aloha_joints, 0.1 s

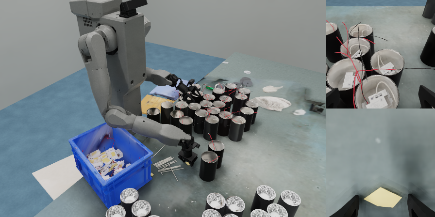R joints -22 -13 33 62 50 -25 70, 582 -92 13, 1 17 -99, 99 -12 -1, 55. L joints -32 4 3 -125 4 25 1, 439 248 263, 93 0 -38, 0 -100 0, 89. Camera 1096 -1131 1212, -46 68 -56, 83 56 0
[-0.555, 0.062, 0.054, -2.184, 0.073, 0.445, 0.014, 0.99, -0.388, -0.221, 0.573, 1.075, 0.864, -0.429, 1.219, 0.61]

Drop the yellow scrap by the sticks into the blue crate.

[-0.555, 0.062, 0.054, -2.184, 0.073, 0.445, 0.014, 0.99, -0.390, -0.211, 0.572, 1.056, 0.864, -0.421, 1.201, 0.17]
